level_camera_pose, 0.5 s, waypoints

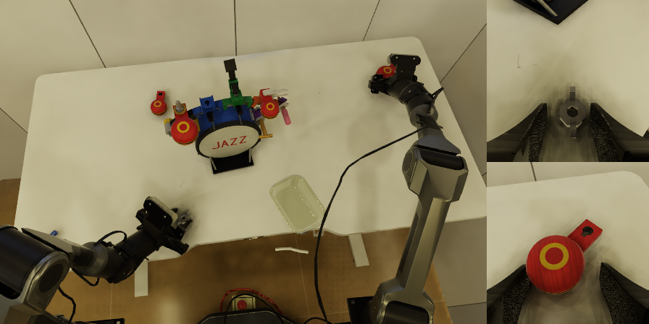R 422 855 675, 3 64 76, 100 0 -5, 71. L -158 852 250, 46 66 60, 79 1 -61, 42. Camera 868, 0 90 43, 100 1 0
R606714419503564576600500495071 L460713313546566560579501439042

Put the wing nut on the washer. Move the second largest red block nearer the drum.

R604713419502564577600501497010 L461712313547565560579500438000
